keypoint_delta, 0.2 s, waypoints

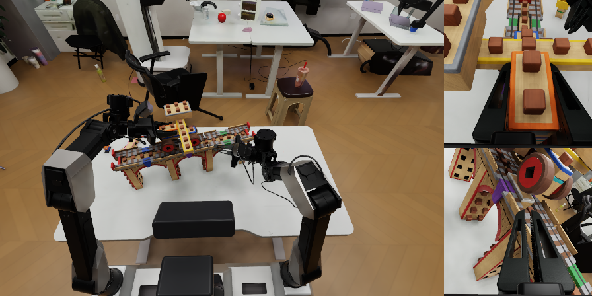R -12 577 462, -97 5 24, 17 -56 81, 5. L -171 520 500, 91 29 29, 31 -4 -95, 31. Camera 804, 1 78 63, 100 -1 0

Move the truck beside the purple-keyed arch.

R500500500501498503499503496 L502500500492498528512494469
